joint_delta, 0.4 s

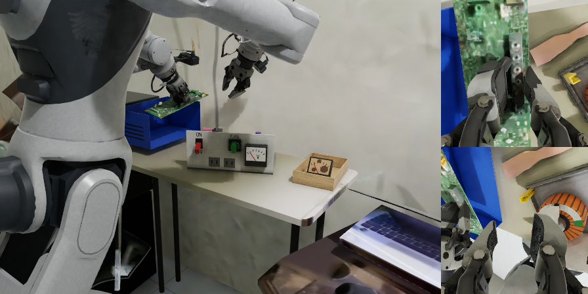R joints -13 -64 18 -74 18 40 62, 493 -17 208, 5 52 -85, -2 -85 -52, 38. L joints -120 64 138 -114 88 45 -82, 447 138 174, 67 11 -73, -5 -98 -18, 13. Camera -517 -756 445, 75 58 -32, 61 -79 0

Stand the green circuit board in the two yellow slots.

R500469508529518514510501 L532567583552699468549487
